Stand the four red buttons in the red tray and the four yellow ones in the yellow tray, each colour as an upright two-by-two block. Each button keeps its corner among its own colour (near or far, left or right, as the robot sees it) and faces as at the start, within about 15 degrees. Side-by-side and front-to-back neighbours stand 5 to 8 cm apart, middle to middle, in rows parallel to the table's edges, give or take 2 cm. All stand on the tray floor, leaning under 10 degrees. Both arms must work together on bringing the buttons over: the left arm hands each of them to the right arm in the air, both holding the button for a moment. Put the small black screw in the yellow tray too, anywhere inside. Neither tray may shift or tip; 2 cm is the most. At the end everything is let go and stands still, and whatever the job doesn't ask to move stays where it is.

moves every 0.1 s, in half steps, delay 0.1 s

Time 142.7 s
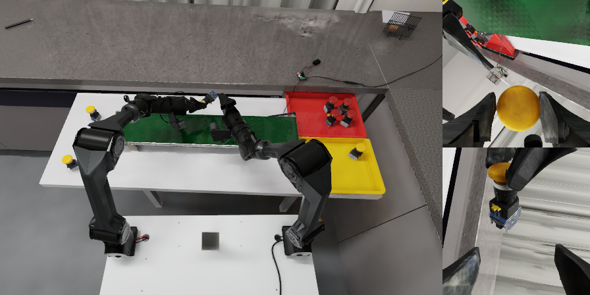C560 R496676402458507590482402499071 L480683402584544533445563555037

R489480523507498502500 L526448517500490479490
R494480521505500503500 L520448517500490479490
R497480521505502503500 L520448517501490480490
R497480524504502504500 L522446516501490480490
R498478525505502506500 L522446516501490480490
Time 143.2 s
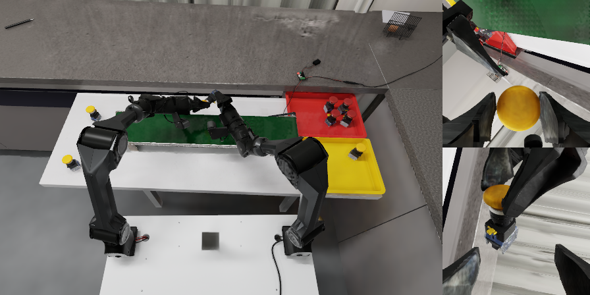C560 R493677405456507589481402498071 L483683403584542533446564555037

R502478520505502506500 L518446514500490482490
R502478514505504506500 L513446512500490482490
R505476512504504504500 L511446512500490482490
R504476510504504504500 L509446510501490483490
R504476510505504506500 L509446510501492483490
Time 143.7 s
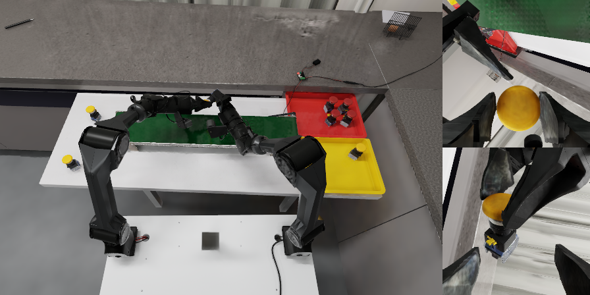C560 R492678406455508589480402499071 L484683404584542534446564554037

R504474510507504505500 L509446510501492480490
R505476509507502505500 L508450509501492483490
R504482504 L505460506502494487490
R504488504 L504470502502498493490
R501492501 L501484501
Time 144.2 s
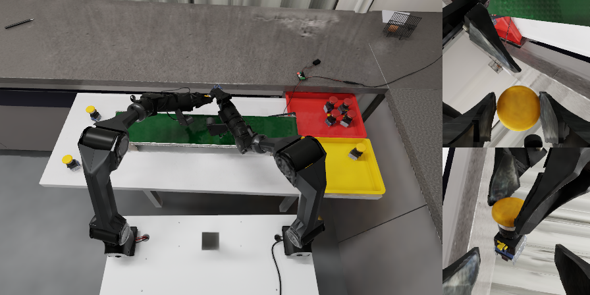C560 R493675407456505590482402497071 L485678405585537537448568552037

R501494501 L500494500
hold
hold
hold
hold
